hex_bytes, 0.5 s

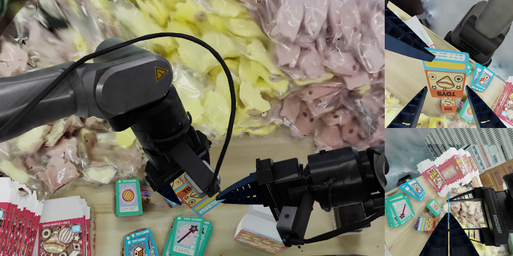R 55 631 152, -90 43 -9, -42 -77 49, 1. L -2 669 180, 32 87 -39, -76 -1 -64, 66. Camera 906, 0 91 41, 100 0 0

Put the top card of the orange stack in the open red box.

807802804800800800FFF6FC8007958087F380359A
